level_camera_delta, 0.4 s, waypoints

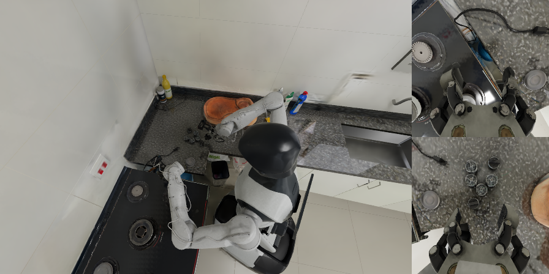R 4 1096 710, -58 77 26, 40 0 92, 87. L -266 1118 442, -41 83 38, 69 1 72, 87. Camera 1201, 1 85 53, 100 -1 0

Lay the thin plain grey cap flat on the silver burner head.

R500500500500500500501 L641518567495526497506
